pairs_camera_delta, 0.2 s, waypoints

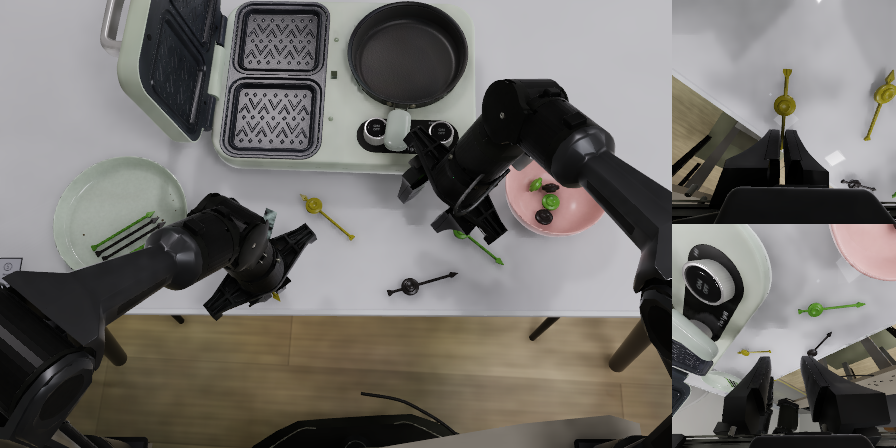R 110 -21 821, -30 40 87, 63 77 -14, 36. L -85 82 859, 10 33 94, 77 -62 14, 2. Camera 857, -4 -34 -94

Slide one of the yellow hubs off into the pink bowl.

R: position x=+0 y=+0 z=+0 rotation rx=-0.1 ry=+0.0 rz=+0.0 grip=+1 | L: position x=+9 y=-12 z=-7 rotation rx=+3.9 ry=+6.7 rz=+9.5 grip=-2
